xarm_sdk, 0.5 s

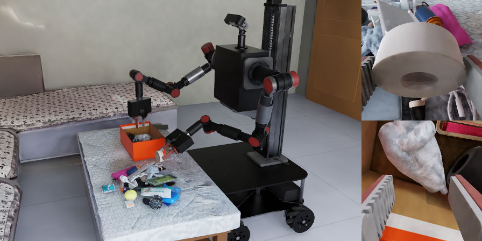R 486 -291 107, 1 0 -100, 92 38 1, 38. L 475 105 88, 87 14 -48, 17 -99 1, 57. Camera 943 1677 869, -32 -88 -34, -94 34 0
right.set_servo_cartesian([485.5, -291.0, 107.1, 179.6, -0.1, 112.6])
right.set_gripper_position(458)
left.set_servo_cartesian([475.2, 105.0, 88.3, 179.2, -61.4, 10.3])
left.set_gripper_position(696)

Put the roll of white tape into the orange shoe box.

right.set_servo_cartesian([484.4, -291.6, 105.3, 179.8, 0.0, 112.9])
right.set_gripper_position(442)
left.set_servo_cartesian([456.5, 54.9, 118.0, 179.3, -58.3, -14.6])
left.set_gripper_position(554)
